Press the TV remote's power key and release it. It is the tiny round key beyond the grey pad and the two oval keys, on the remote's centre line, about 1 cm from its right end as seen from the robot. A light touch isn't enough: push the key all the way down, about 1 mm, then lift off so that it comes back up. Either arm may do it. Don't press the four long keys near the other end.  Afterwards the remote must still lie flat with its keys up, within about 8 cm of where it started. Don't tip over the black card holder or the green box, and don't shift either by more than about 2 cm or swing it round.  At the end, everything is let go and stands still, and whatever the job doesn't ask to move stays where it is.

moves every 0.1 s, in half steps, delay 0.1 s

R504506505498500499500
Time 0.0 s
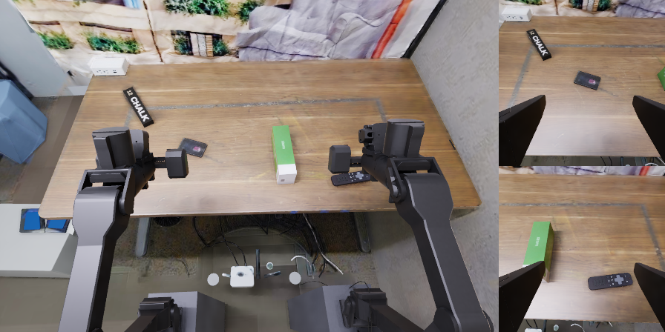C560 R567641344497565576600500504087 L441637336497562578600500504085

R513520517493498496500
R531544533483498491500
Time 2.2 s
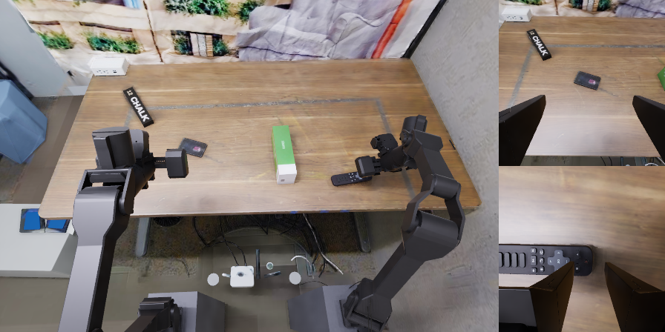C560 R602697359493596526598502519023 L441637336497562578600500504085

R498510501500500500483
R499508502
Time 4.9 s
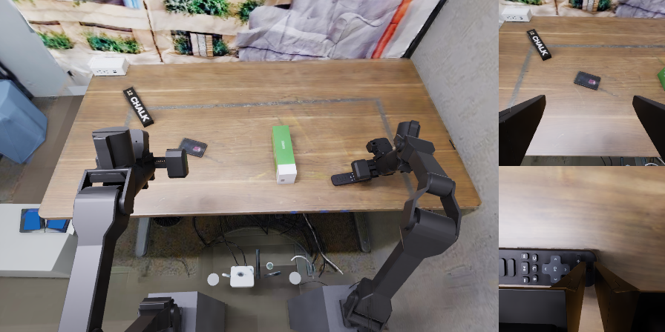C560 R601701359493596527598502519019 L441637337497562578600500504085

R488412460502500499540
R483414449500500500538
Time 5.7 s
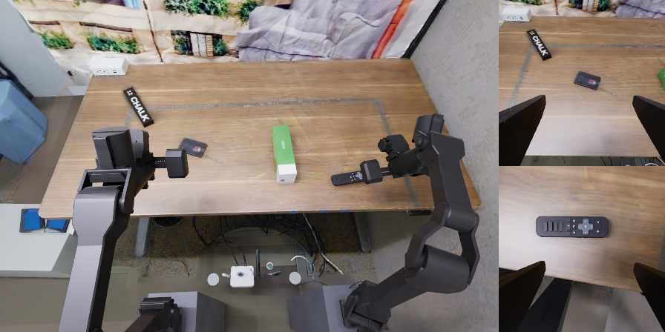C560 R597678344493596527598502518086 L441637337497562578600500504085

hold
hold
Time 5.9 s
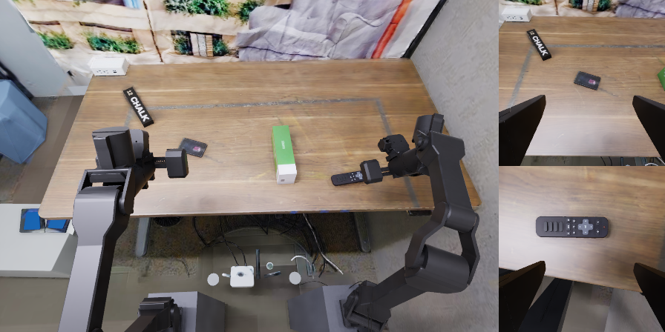C560 R597678344493596527598502518086 L441637337497562578600500504085

hold
hold
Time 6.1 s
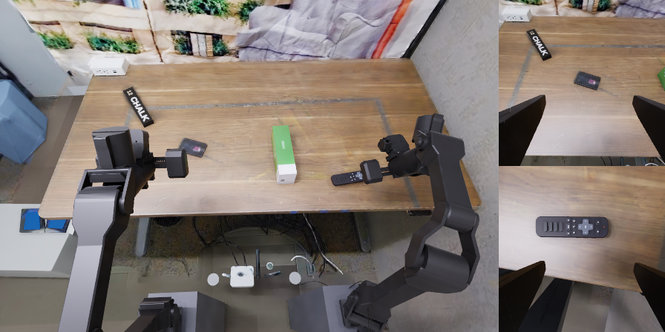C560 R597678344493596527598502518086 L441637337497562578600500504085

hold
hold
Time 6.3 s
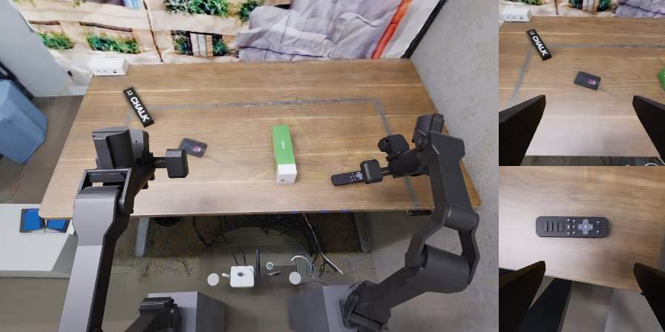C560 R597678344493596527598502518086 L441637337497562578600500504085

hold
hold
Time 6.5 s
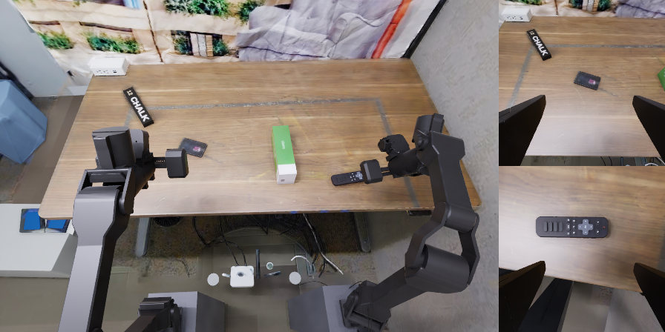C560 R597678344493596527598502518086 L441637337497562578600500504085

hold
hold
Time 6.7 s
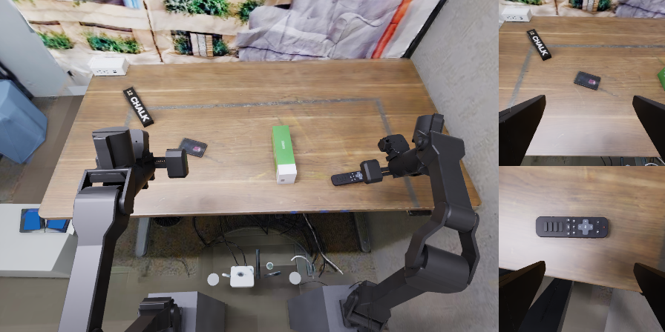C560 R597678344493596527598502518086 L441637337497562578600500504085

hold
hold
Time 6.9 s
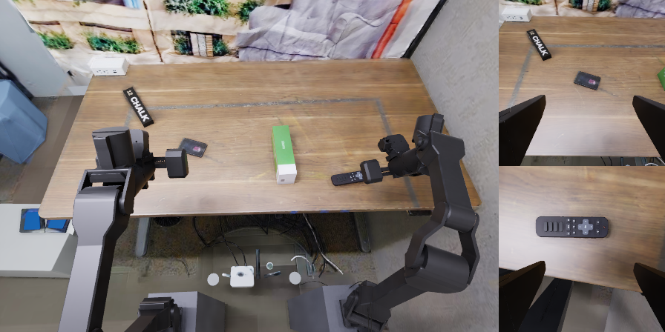C560 R597678344493596527598502518086 L441637337497562578600500504085

done
